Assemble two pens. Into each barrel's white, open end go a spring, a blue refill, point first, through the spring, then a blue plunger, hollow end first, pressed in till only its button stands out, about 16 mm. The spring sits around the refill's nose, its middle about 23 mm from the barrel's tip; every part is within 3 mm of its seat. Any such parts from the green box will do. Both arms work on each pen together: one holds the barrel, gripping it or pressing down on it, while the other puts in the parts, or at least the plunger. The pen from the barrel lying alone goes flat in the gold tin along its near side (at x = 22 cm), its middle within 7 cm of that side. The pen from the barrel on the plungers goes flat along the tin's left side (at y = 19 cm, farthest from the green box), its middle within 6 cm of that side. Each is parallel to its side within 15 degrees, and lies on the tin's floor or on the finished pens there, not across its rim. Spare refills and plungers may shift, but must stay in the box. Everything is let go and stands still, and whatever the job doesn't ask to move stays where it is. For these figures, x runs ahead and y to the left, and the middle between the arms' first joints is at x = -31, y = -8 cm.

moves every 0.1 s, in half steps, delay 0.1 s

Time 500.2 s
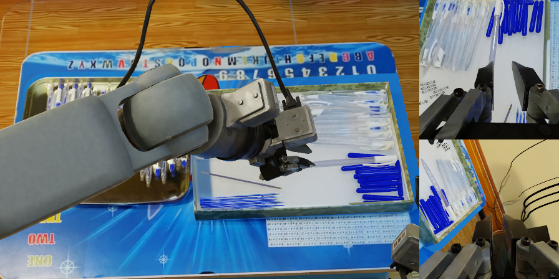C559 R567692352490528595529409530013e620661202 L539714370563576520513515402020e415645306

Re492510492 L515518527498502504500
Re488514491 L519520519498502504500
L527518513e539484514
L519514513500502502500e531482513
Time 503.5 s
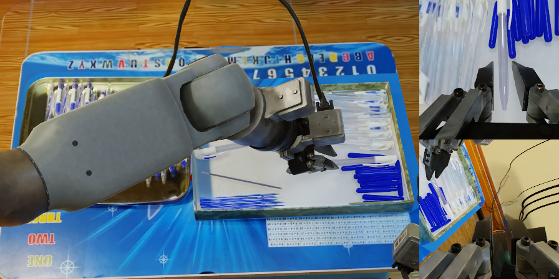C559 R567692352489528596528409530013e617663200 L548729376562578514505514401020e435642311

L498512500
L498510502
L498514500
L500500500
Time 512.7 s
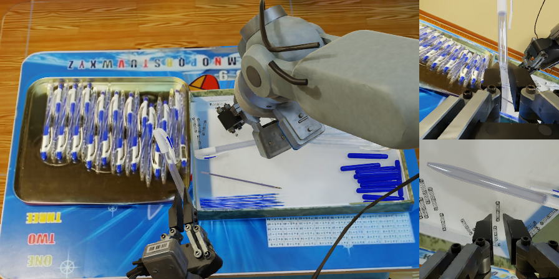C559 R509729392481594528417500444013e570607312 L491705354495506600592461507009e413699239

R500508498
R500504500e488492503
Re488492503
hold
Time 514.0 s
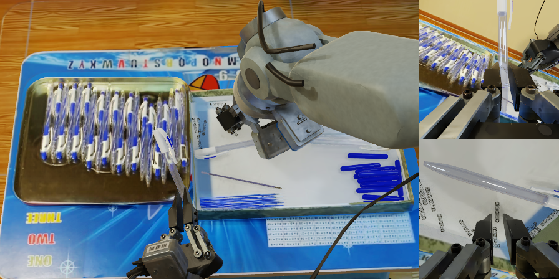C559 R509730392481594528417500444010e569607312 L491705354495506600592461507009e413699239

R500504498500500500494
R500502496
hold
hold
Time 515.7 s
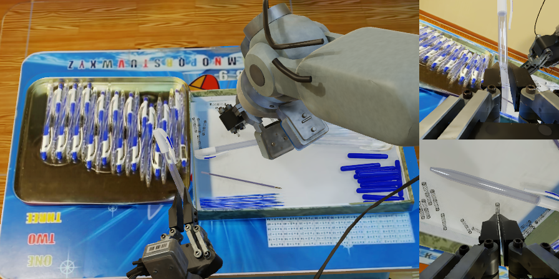C559 R510722390479594528417498445003e573602310 L491705354495506600592461507009e413699239

R457428486517496529498e557460471
R453442472517496531498e559474471
R453442472517494531498
R453442474517494531497
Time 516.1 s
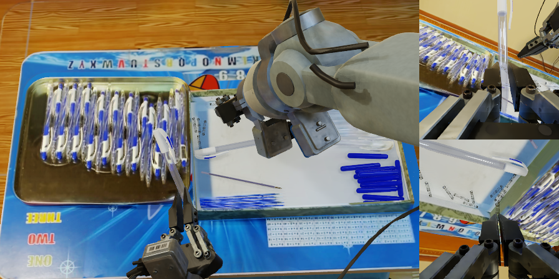C559 R502711387460583539420488442003e584597305 L491705354495506600592461507009e413699239

R451440476518496533497
R449438478518496533497
R451438478517494531498
R451440478517494531498
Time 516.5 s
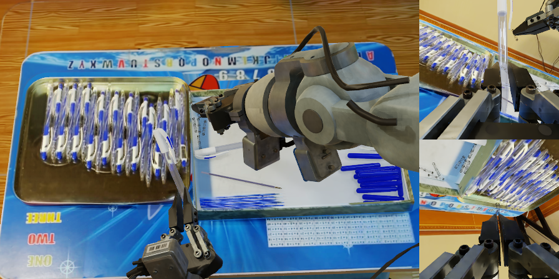C559 R492700383441567546425478437003e594599300 L491705354495506600592461507009e413699239

R453438480518496533497
R455440480518496533497e535536482
R455440480517496531497e529538487
R467458478511496522497
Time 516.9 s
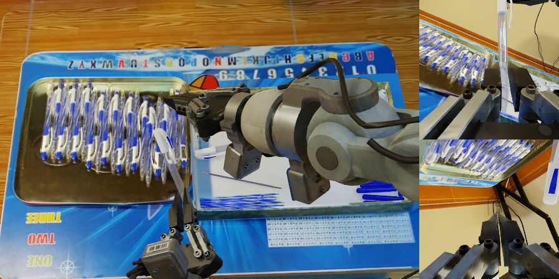C559 R484689379427546551433470432003e600603297 L491705354495506600592461507009e413699239

R481476479506498510498
R491482486504500506498
R493484488
R496486490
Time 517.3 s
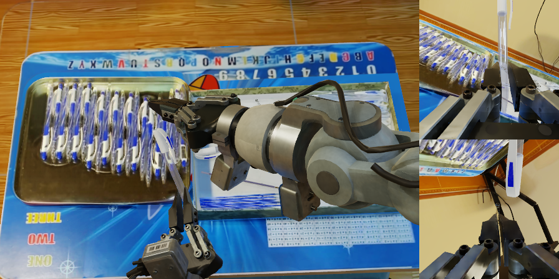C559 R481686374425541551435468431003e602606296 L491705354495506600592461507009e413699239

R496484492504500504497
R496482494504500504497
R496486494504500504498
R498488498
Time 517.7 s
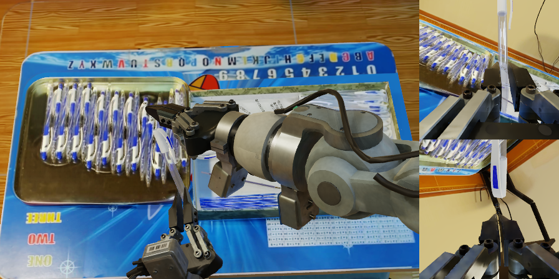C559 R480685372424539551436468430003e603606295 L491705354495506600592461507009e413699239

R500492504
R502492506
R500492506
R500492506
R500492506
R500494506
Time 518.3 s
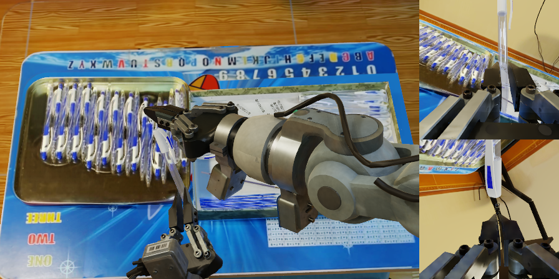C559 R480685372423538552437468430003e604606295 L491705354495506600592461507009e413699239

R500494504
R500496502
hold
hold
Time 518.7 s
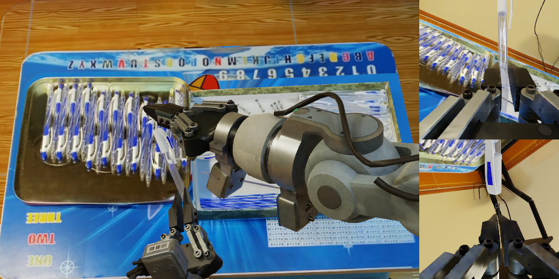C559 R480684372423538552437468429003e604606295 L491705354495506600592461507009e413699239

hold
R506508496498498498498
R508514492498498494498
R510514492498498494498
R506510494
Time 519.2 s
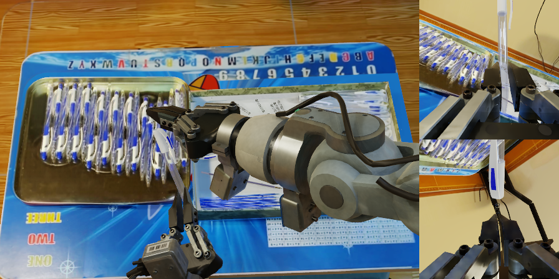C559 R481686371424540551436469429003e604606294 L491705354495506600592461507009e413699239

R502508494
R502506494
R502506492
R502508492
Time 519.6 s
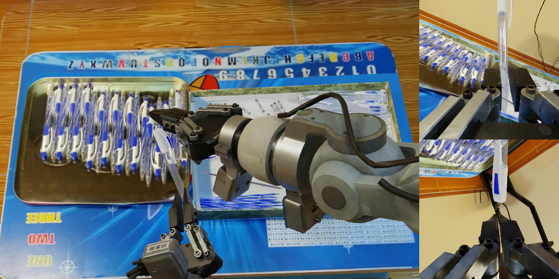C559 R481686371424541551436470429003e604606294 L491705354495506600592461507009e413699239

R502508492
R504510490
R503512486
R503514484
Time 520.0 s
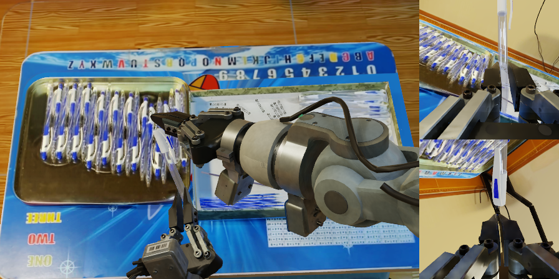C559 R482687370424540551436470429003e605606294 L491705354495506600592461507009e413699239

R503514488
R502512490
R500510490
R500510490
R500510490
R500510492
R500508492
R500508492
R496502498
R492498502
R488492507
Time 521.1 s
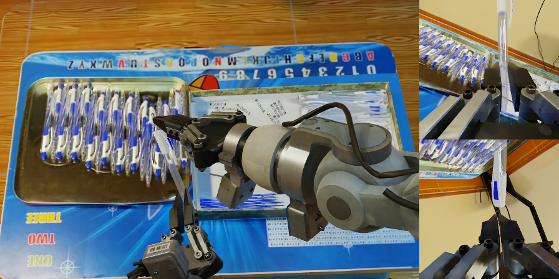C559 R482687370424541551436469429003e605606294 L491706354495507600592461507009e413699239

R488488511
R490488508
R494492504 L504500498
R496492504 L502502496
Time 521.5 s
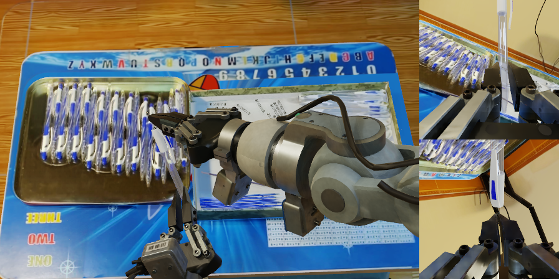C559 R481687370424541550436469429003e604606294 L491705354495506600592461507009e413699239

R496492506
R498492506
R498492506
R498496504
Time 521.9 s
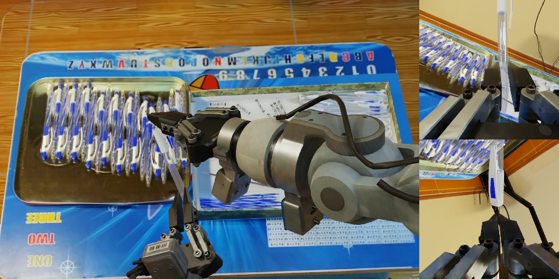C559 R481686370424541550437469429003e604606294 L491705354495506600592461507009e413699239

hold
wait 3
R502502496502500502498
R504506492504500504498
R506510492
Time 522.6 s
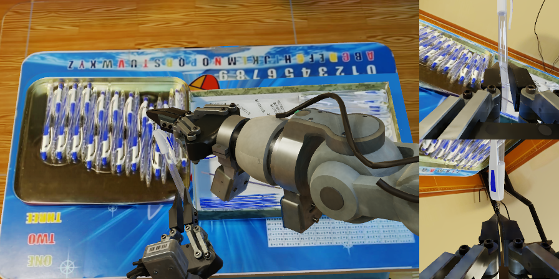C559 R481686371423539551437470429003e604606294 L491705354495506600592461507009e413699239

R506512492
R504504494
R504506494
R504506494
